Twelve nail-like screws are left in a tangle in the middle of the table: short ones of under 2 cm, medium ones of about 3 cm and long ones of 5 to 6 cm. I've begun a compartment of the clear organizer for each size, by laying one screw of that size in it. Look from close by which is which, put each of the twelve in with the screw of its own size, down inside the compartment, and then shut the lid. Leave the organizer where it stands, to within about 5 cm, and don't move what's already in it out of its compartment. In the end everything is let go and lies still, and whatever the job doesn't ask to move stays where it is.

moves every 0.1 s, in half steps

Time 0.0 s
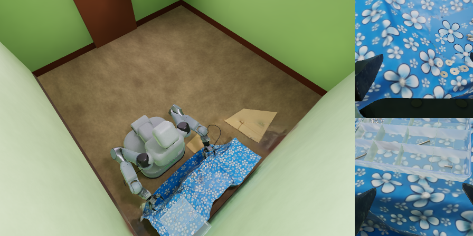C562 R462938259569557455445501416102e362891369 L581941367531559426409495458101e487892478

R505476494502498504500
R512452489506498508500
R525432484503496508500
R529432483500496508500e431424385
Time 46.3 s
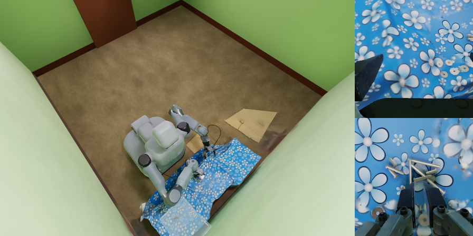C562 R551959323527594479438500421012e486856268 L581941367531559426409495458101e487892478

R506506511500504500500
R505506512
R504504514
R502502507
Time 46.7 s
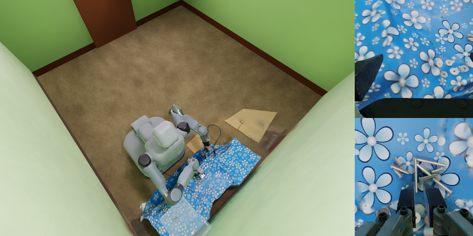C562 R552960325527594478437500422012e488857270 L581941367531559426409495458101e487892478

R502502504e497512500
Re496512499
hold
hold
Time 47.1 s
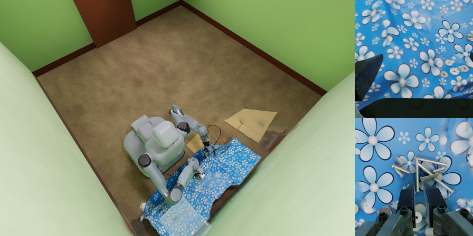C562 R552960325527594479437500422012e487858270 L581941367531559426409495458101e487892478

hold
R509516492501502501500
R520532483500504500500
R513536485
R501534496
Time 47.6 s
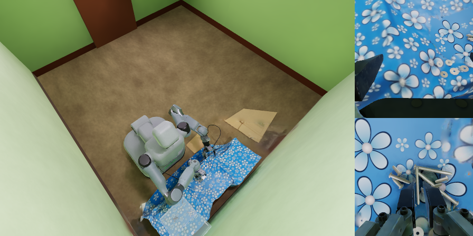C562 R555966323526594478436500423012e488861270 L581941367531559426409495458101e487892478

R499524501
R499518501
R500510503500500500494
R499504501500500500494
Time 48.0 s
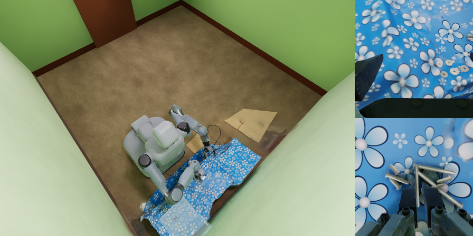C562 R555969323526594478436500423006e488863271 L581941367531559426409495458101e487892478

hold
hold
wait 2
R499490501
R500476500
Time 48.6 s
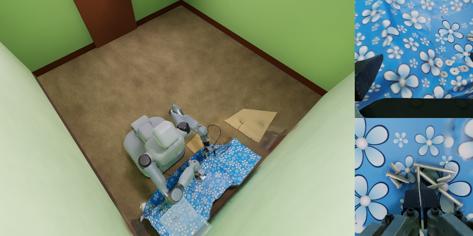C562 R555968323526594478436500423003e488862271 L581941367531559426409495458101e487892478

R500454494
R498438490
R492434485
R488436481
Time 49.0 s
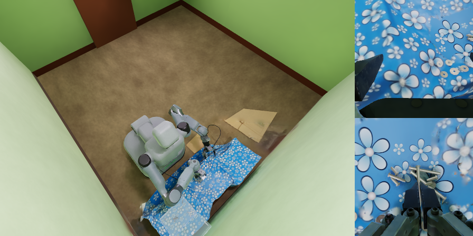C562 R553956320526594478436500423003e485856268 L581941367531559426409495458101e487892478

R492462488
R500486497
hold
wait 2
R486490477500494500500
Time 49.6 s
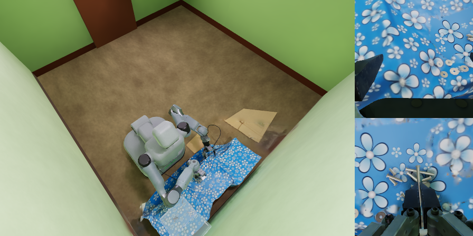C562 R552953319526594479437500423003e482853265 L581941367531559426409495458101e487892478

R469482454500486500500
R461478441500484500500
R460480446500484500500
R463480445500484500500
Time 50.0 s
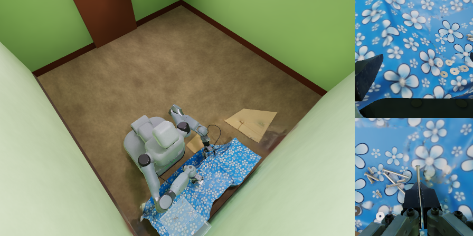C562 R545949308528594482446500416003e468847257 L581941367531559426409495458101e487892478

R460480446500484500500
R461480444499484499500e409486470
R459480444500484500500e408488474
R460480448500484500500
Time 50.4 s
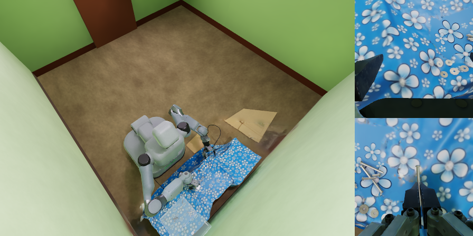C562 R537945297530594486457500410003e450843252 L581941367531559426409495458101e487892478

R463480443499484499500
R460484446500484500500
R460484443500486500500
R460486443500486500500
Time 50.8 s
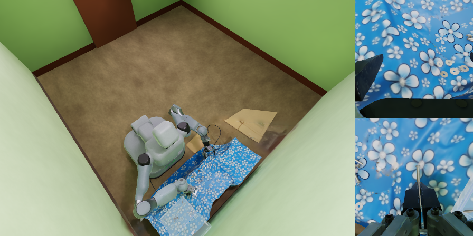C562 R529941285532594490469500405003e431839250 L581941367531559426409495458101e487892478

R458488441500484500500
R458490441500484500500e427460513
R460492440500486500500e437454516
R458494433499486501500
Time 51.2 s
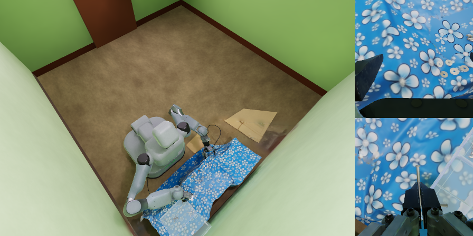C562 R521939274534594495482501402003e416833253 L581941367531559426409495458101e487892478

R457496434499488501500
R458498436500488500500e462444522
R457500434499486501500e469442523
R455500430497486500500
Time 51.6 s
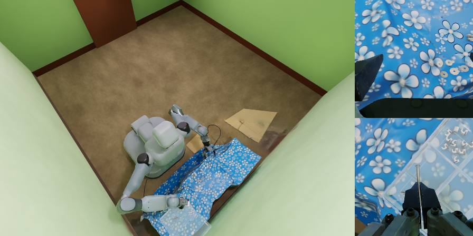C562 R513939263534594499494501400003e407825257 L581941367531559426409495458101e487892478

R455500433499486501500
R455502436500488500500e476474518
R458500433499486499500
R455502433499486501500
